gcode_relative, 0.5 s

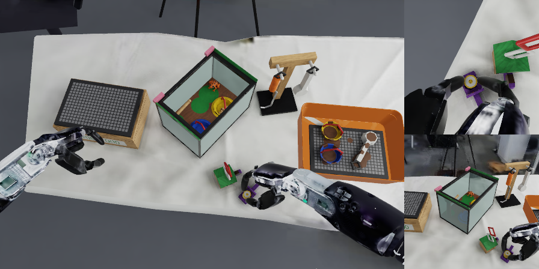R 293 -105 26, -24 49 -84, 90 43 0, 16, tips 20 3 148, 12 46 144, 0 30 93, -13 21 91, -33 33 92. L 334 236 108, 20 -74 -64, 96 26 0, 34, tips 19 9 148, 29 64 138, 28 31 78, 40 30 74, 52 31 72. Camera 143 -19 770, 37 5 -93, 12 -99 0

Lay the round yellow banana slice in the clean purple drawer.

T1 G91 G1 X0.5 Y-1.2 Z-1.5 A4.2 B1.7 C-0.1 S12.3
T2 G91 G1 X0.0 Y0.0 Z0.0 A0.0 B0.0 C0.0 S36.2
